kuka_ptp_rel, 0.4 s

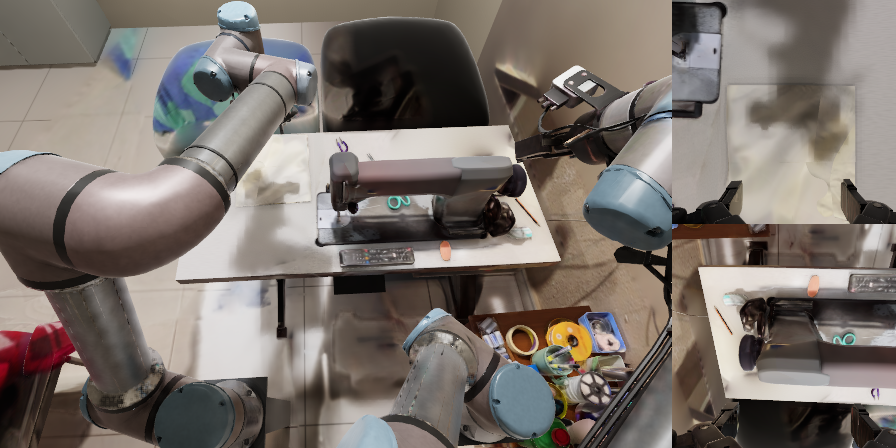R joints 45 -128 111 -95 -71 -40, 371 -336 425, 49 -2 -87, 0 100 -2, 88. L joints 71 -64 78 -104 -90 -19, 674 195 189, 0 0 -100, -3 100 0, 80. Camera 2 41 889, 48 -3 -88, -5 -100 0

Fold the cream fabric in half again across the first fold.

R: GRIP(87.6)
L: PTP_REL {A1 0.02, A2 0.04, A3 0.01, A4 -0.06, A5 0.03, A6 0.02}
L: GRIP(80.3)
